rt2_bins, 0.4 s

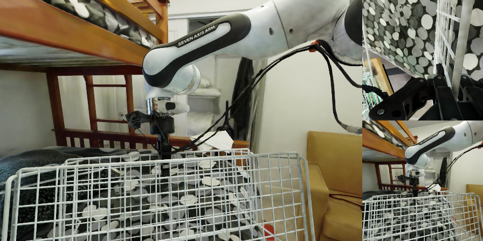R 501 325 303, -34 12 -93, 90 -27 -36, 9. Camera 69 523 562, 84 -49 -21, -50 -86 1

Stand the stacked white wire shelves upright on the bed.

0 141 114 137 137 152 82 254
